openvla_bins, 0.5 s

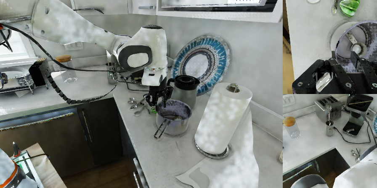R 86 59 642, 15 80 58, 90 -35 25, 39. Camera 527, -1 -85 -53

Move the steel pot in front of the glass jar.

125 128 128 130 131 130 116
